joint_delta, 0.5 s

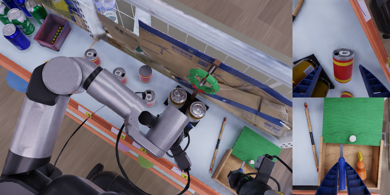R joints 16 -167 8 -137 -53 0 16, 331 -294 63, 35 1 -94, 2 -100 0, 15. L joints -109 41 -87 -110 -90 -68 -64, 329 -34 57, 16 -14 -98, -84 51 -21, 84. Camera 201 4 843, 25 15 -96, 52 -85 0

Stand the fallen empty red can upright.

R500500500500500500500485 L440354426551458433389501
